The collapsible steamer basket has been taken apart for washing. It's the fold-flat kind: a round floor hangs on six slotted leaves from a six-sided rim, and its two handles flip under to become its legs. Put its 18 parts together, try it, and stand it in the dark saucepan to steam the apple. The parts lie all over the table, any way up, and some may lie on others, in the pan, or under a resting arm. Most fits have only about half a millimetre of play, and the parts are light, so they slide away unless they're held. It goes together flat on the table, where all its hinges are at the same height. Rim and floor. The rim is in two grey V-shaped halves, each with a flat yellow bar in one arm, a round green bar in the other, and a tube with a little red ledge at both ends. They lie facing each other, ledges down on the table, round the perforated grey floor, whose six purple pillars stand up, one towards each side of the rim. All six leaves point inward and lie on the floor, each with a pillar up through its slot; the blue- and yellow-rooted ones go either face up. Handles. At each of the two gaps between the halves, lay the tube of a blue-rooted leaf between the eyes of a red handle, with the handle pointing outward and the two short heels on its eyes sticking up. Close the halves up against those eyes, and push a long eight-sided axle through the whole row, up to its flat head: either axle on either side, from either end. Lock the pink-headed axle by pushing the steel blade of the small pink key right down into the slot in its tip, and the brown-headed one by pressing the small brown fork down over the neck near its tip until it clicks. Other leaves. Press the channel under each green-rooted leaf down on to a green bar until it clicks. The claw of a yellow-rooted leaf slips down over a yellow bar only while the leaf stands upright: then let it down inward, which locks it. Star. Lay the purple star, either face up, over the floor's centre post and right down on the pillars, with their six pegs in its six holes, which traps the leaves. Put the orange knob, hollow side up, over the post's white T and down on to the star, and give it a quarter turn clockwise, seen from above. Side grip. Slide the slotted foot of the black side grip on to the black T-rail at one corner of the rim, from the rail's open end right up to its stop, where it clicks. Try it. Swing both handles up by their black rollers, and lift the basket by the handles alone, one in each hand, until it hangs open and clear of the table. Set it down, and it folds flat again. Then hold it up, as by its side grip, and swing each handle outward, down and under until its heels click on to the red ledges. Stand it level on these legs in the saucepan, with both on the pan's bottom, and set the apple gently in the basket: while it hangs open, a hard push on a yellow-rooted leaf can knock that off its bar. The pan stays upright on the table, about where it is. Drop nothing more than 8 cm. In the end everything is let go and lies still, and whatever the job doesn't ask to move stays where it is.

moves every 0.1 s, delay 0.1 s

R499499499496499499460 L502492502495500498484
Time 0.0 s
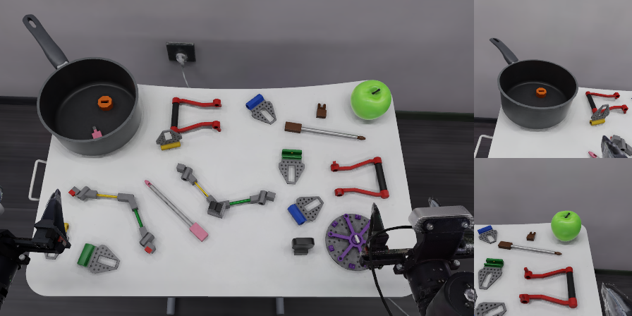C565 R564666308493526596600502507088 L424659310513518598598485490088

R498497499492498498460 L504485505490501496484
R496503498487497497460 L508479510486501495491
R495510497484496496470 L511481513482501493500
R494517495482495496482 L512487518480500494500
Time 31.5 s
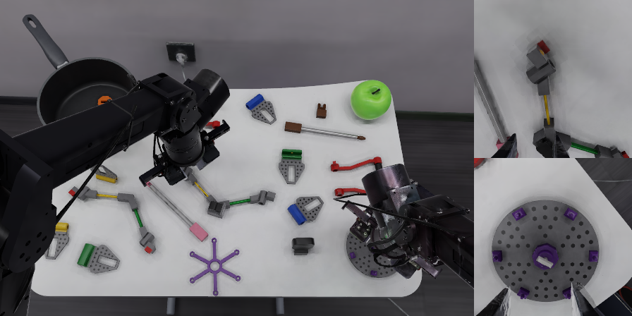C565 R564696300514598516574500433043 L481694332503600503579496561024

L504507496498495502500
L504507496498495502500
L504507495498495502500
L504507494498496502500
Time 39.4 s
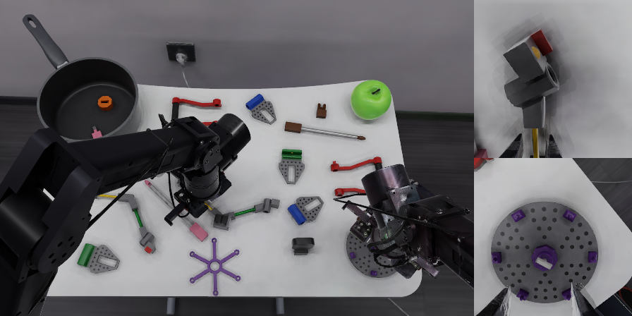C565 R564696300514598516574500433043 L486710323500600500567500574015

hold
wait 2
R502509502
R503517503
R503519503
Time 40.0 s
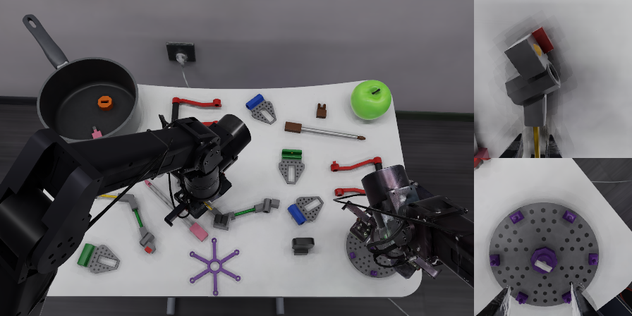C565 R565699300515598515574499432043 L486710323500600500567500574015

R501514504
R501511504
R501510504
R500509503
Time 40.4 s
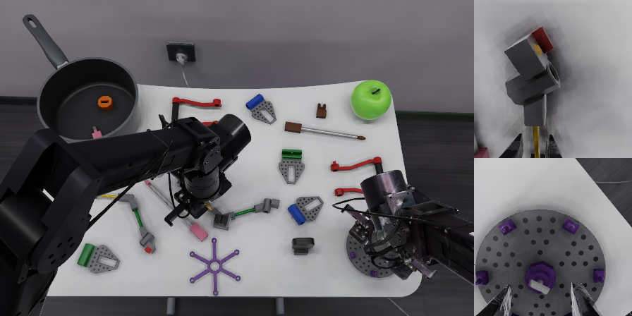C565 R565704301515598515574499432043 L486710323500600500567500574015

R500508502
R500506501
R500506501
R500507502
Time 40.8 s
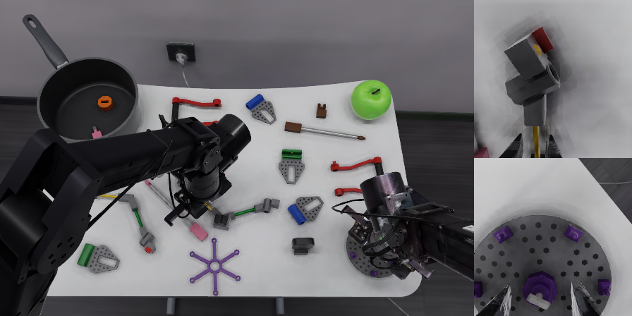C565 R566707302515598516574500432043 L486710323500600500567500574015

R500506501
R500503501
hold
hold
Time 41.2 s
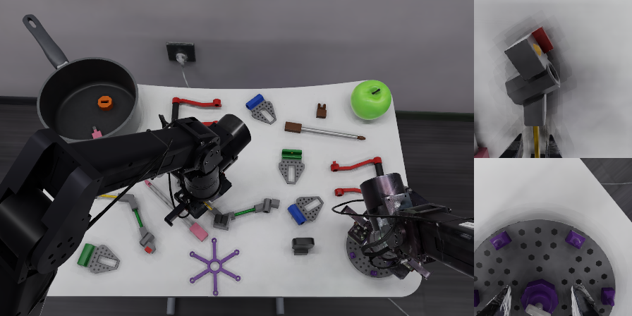C565 R566708302515598516574500432043 L486710323500600500567500574015

hold
R498501500499499501460
R499501500500499501460
R499500500500499501471
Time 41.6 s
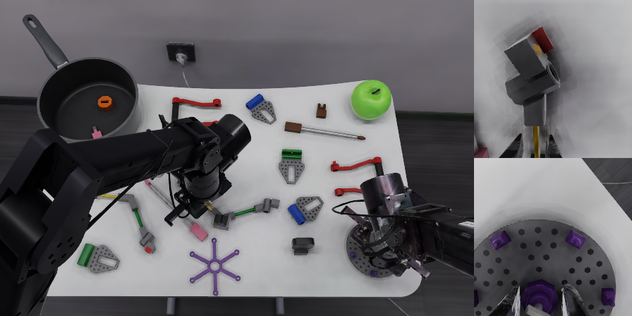C565 R566708302514598515574500433025 L486710323500600500567500574015

R499500500500500501476
R499500500500500501476
R499500500500500501476
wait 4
R499492500 L500493500
R499485500 L500486500
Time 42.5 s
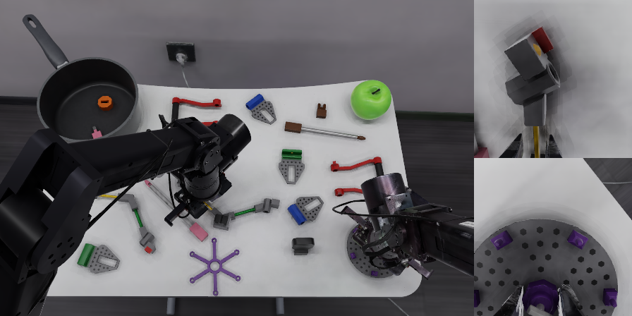C565 R566708302513598515574501433025 L486709323500600500567500574015

R496479507499495499490 L491478502501498499500
R492477513499491499490 L482473505501495499500
R488480517499488499490 L474473505501493499500
R486485516498486499490 L469476504501492499500
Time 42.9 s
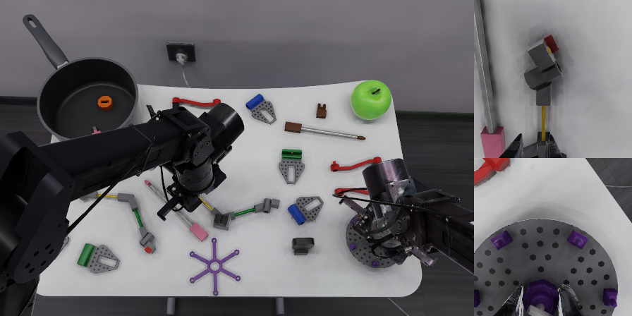C565 R563700307511598517580501439025 L481699325502600503563497577015

R486488516498485499490 L469477503501493499500
R491493509499490499490 L482486502500496499500
R491494509499491499490 L480487499500495499500
R488493512499489499490 L474485497500494498500
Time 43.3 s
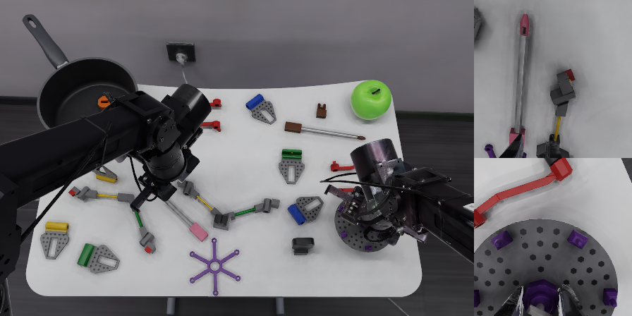C565 R558697311509598517588500452025 L472692325503600505557495582015

R484491517499486499490 L468479499501492498500
R490494511499490499490 L480487500501495499500
R490496509499491499490 L480490496500495499500
R487495511499489499490 L474488493501494498500
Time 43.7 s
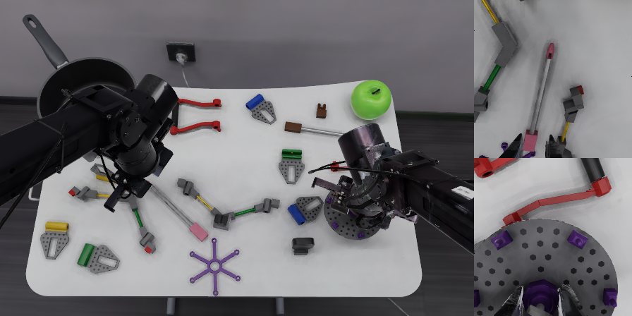C565 R554695316507598517593500464025 L463686324504600507550492586015

R483493516500486500490 L466483494502492498500
R489495510500490500490 L479489496501495499500
R489496509500490499490 L480492493500495499500
R486496511499489499490 L474491489501493498500
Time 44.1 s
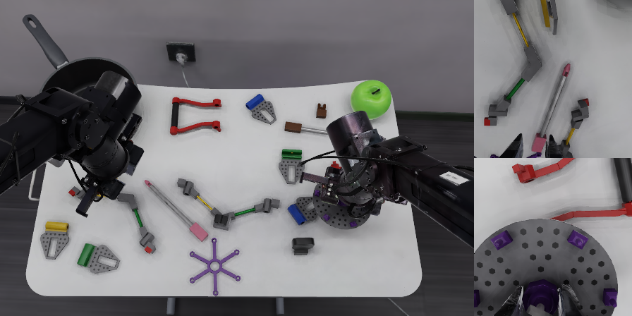C565 R548693320504598517597500477025 L453680322505599511542488590015

R482495515500487500490 L467487488502491498500
R488497509500491500490 L480493492501495499500
R488497508500490499490 L481496489500494499500
R484497510500488499490 L475496484501492498500
